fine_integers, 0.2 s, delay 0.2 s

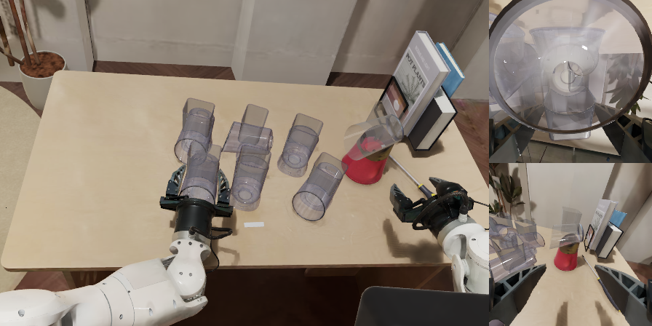R 521 -264 168, 92 12 -37, 20 -96 18, 85. L 540 185 114, 100 -3 9, 2 100 1, 70. Camera -27 188 851, 63 -10 -77, 2 -99 14
52078,-26442,16833,25352,4286,17408,8480,54018,18489,11445,233,14771,-156,6957

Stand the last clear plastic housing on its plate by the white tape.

52078,-26443,16834,25348,4284,17414,8480,54156,18528,10680,197,14757,-158,2896
